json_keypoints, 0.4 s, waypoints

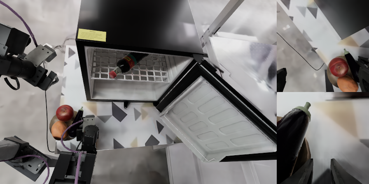R 255 12 15, 57 54 -62, 61 -78 -12, 22. L 281 190 311, 48 -2 -88, -3 -100 1, 90. Camera 115 -163 871, 48 4 -88, 47 -85 22
{"right": {"points": [187.2, -53.0, 89.8, 242.1, 28.5, 17.7, 268.1, -4.6, 12.5]}, "left": {"points": [223.0, 192.6, 416.0, 279.3, 135.2, 311.4, 282.8, 244.7, 310.6]}}

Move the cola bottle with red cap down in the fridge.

{"right": {"points": [210.4, -78.4, 117.1, 266.9, 7.0, 51.3, 291.1, -25.9, 42.6]}, "left": {"points": [223.0, 192.5, 416.1, 279.2, 135.2, 311.4, 282.8, 244.7, 310.7]}}
